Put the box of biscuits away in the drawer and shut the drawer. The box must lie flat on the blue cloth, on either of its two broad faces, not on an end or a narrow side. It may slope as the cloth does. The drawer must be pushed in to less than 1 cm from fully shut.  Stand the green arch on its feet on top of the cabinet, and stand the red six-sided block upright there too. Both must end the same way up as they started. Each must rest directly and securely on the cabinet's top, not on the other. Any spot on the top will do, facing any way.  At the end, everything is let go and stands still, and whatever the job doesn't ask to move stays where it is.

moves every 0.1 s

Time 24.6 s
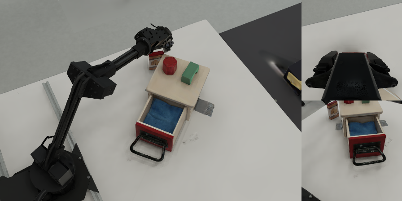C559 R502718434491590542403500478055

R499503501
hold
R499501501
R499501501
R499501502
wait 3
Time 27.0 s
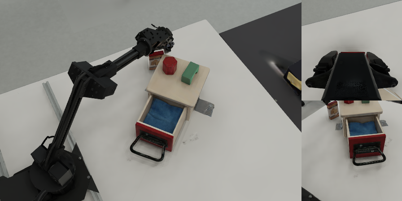C559 R502719434491591541402499479055

R496508502
R499508503498500499500
R499509504498500498500
R498510503498499498500
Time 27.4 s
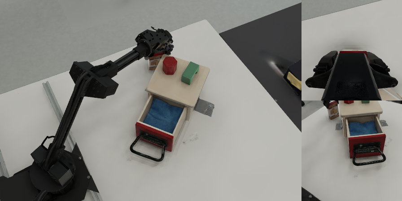C559 R502723433491592537402499478055

R499506503
R498507503498500499500
R498507502497500499500
R497506501497500500500
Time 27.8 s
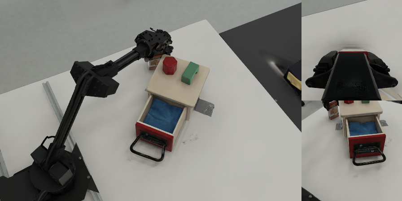C559 R502726433492594534402500478055

R497503502499499500460
R498501502500499500460
R498501501500500500460
R498500502500500500460
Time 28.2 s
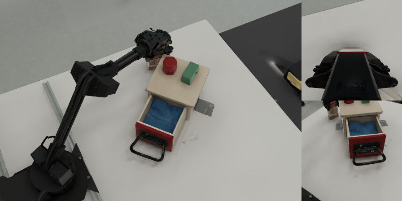C559 R502726433492594534402500478049

R498501502500499500460
R498500501
R498501501
R498500501
R498500501
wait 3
R497490500
R495481500501500499490
R492465500503499496490
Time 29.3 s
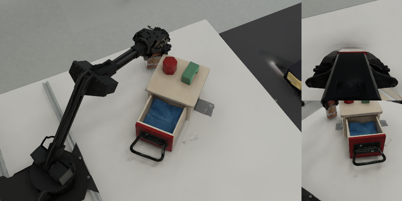C559 R500723434493594534403501477049

R492449500504499493490
R490448487500501495490
R487454475496503497490
R487466469493504498490
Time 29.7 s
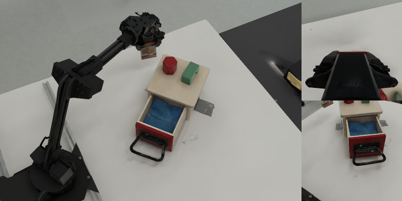C559 R495706429499595532403506478049

R488474468493505498490
R488478468492505499490
R493484478495503499490
R496485477496504498490
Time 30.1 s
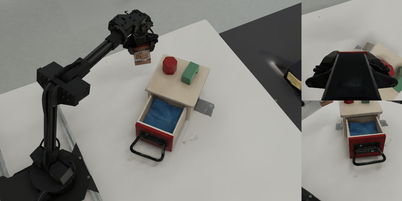C559 R491699418501598522402505483049

R497485469493507498490
R496482465492508498490
R505485464492511498490
R512491462491513499490
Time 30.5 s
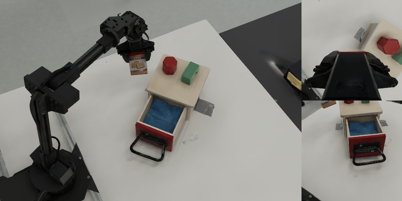C559 R490695406505599510400505493049

R512495473494510499490
R516499476494511499490
R521502472491515500490
R517501478493511500490
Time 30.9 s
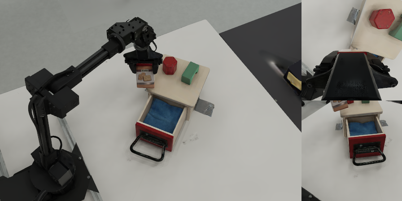C559 R496695396506600498401506508049

R518501477493512500490
R520503471491515500490
R516502478494511499490
R517501477494512499490
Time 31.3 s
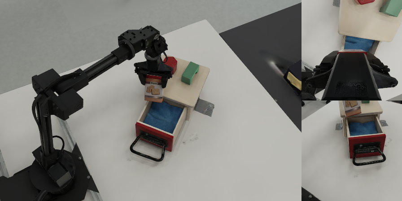C559 R501696387505599487403507523049

R519501472492515500490
R515502478494511500490
R512510483493508502490
R510519484490508505490
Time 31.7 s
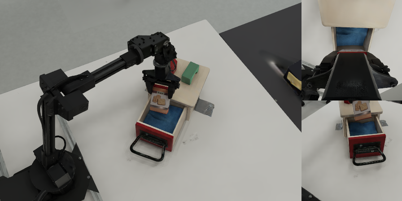C559 R506699380500597476406509534049

R507531488488507508490
R503533494489504508490
R500529498490501507490
R500516499494501504490
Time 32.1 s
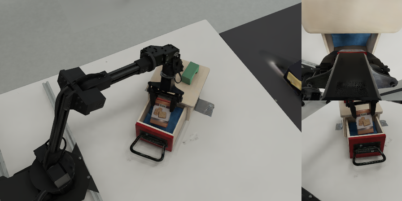C559 R507711378489592463407504537049

R500513499496501504490
R501514498496501504490
R501515498496501503490
R501511498496501502490
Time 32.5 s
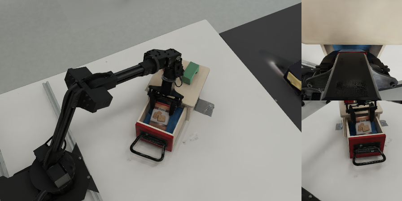C559 R507716378485590458407502537049

R501508498497501502490
R501507498497501502490
R501504498
R501504499499501501490
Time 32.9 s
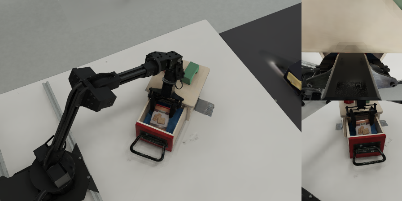C559 R507719378483588456407501537049

R501505499498501501490
R501506498498501501490
R501505498
R501502499
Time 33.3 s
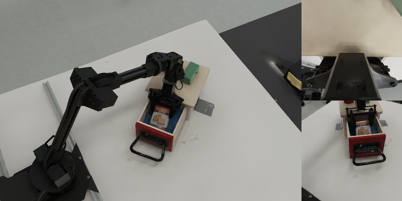C559 R507720378482587454407501537049

R501502498
R501502498
R501502498
R501502498
R501502499
R501502499
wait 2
R500500499499500500514
R500500499499500500508
R500501500500500500507
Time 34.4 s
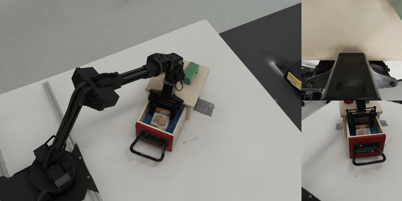C559 R506721378481586453407500538055

hold
R500497501
R500497500
hold
R500492501504499499500
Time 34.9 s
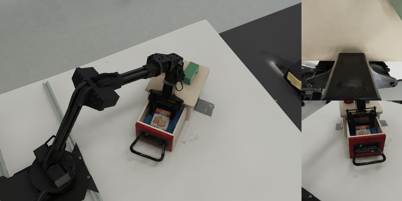C559 R507721378481586453407500538055

R500485501507498497500
R499475498511497494500
R498470493514497493500
R494477481514497496500
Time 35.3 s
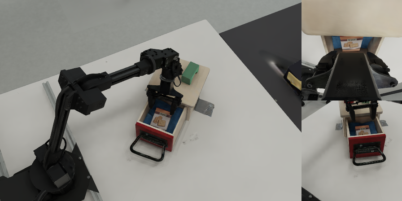C559 R506712376490593466406502534055

R489486471513497499500
R489494472509499500500
R489496472508500500500
R488499470510500500500
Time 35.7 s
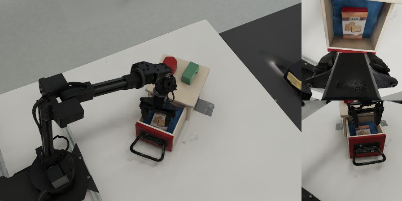C559 R502710365490597478405497531055

R486500466510502499500
R491499477507501498500
R491500478507502497500
R488502473509503496500
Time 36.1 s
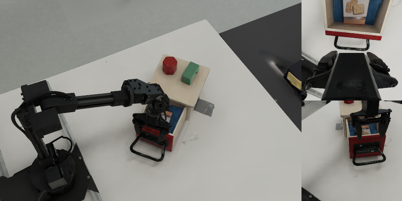C559 R497711354492599489405496532055

R486501465509505495500
R492500479505504496500
R493511484504504496500
R492521482505504494500
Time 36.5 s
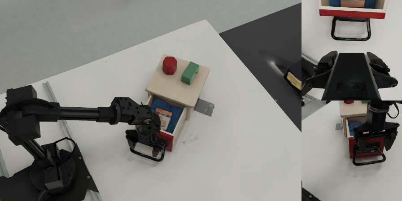C559 R494714345498600497407499536055

R492517484504504496500
R496518493502502499500
R498522498
R497524499
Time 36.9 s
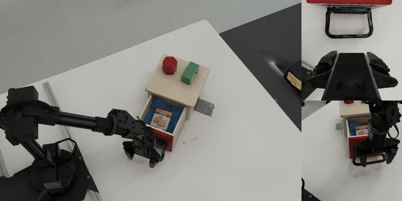C559 R493721342502600499408502539055

R496521499
R497517499
R498513499500501502500
R499508499
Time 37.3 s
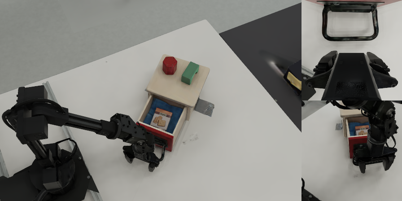C559 R492727342500600499408500539055

R499507500
R499508500
R498510500
R498509500
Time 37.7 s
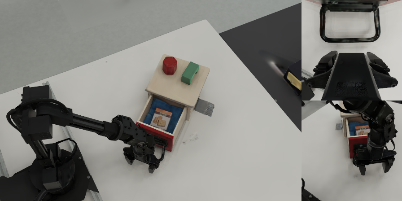C559 R492729342500600499408500539055

R498509500
R498507500
R499504500
R499502500
